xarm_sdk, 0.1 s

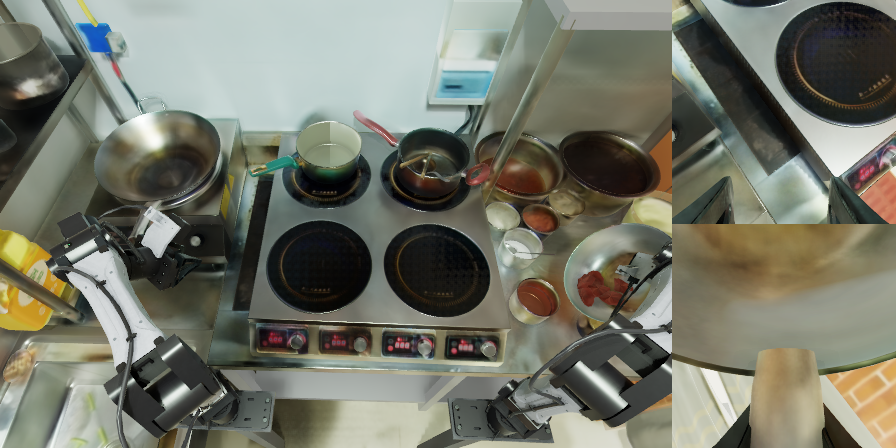R 202 -643 385, 8 -70 -71, 72 -45 53, 26. L 247 370 407, 57 -42 -71, -58 -81 1, 48. Camera -131 45 1083, 57 3 -82, 4 -100 -1
right.set_servo_cartesian([201.8, -643.1, 385.4, 143.1, 28.1, 38.2])
right.set_gripper_position(229)
left.set_servo_cartesian([247.3, 369.8, 407.1, 179.2, -44.8, -35.1])
left.set_gripper_position(413)

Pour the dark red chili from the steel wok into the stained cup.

right.set_servo_cartesian([213.8, -648.0, 358.7, 145.0, 25.7, 40.2])
right.set_gripper_position(0)
left.set_servo_cartesian([247.3, 369.8, 407.2, 179.2, -44.8, -35.2])
left.set_gripper_position(405)
